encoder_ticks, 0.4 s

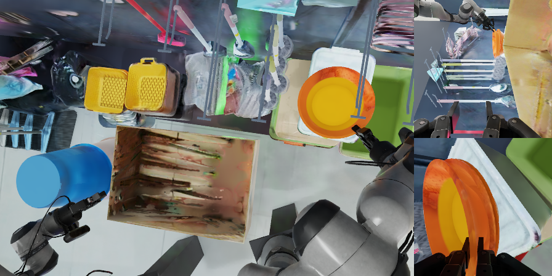R joints -43 32 -23 -131 86 124 -64, 326 -695 748, 68 21 -71, -68 -18 -71, 13. L joints 35 32 -7 -135 -70 90 -104, 421 230 876, 17 -98 -1, -1 1 -100, 40. Camera 391 -448 1999, 7 20 -98, -34 -91 -21
1558,2407,1790,557,3023,3458,1325,13,2451,2413,1971,508,1249,3068,862,40

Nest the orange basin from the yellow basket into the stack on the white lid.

1547,2411,1782,569,3002,3444,1326,30,2451,2413,1971,508,1249,3068,862,40
